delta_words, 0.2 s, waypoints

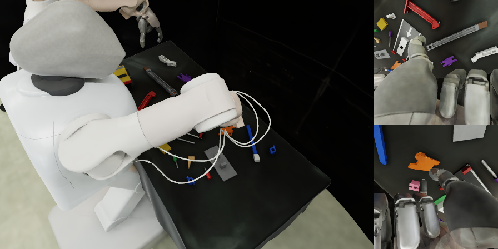R 165 864 675, 20 98 -7, -37 1 -93, 15, tips -42 -84 196, -40 -105 194, -22 -78 97, -3 -80 91, 16 -85 80. L -188 692 1024, -28 94 -17, 55 30 78, 98, tips -59 44 196, -61 160 195, -25 78 97, -3 80 93, 15 86 83. Camera 950, -1 79 61, 100 1 0

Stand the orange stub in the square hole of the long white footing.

R right 0 tipaway 0 open 6t500499500i500501500 L right 0 tipaway 0
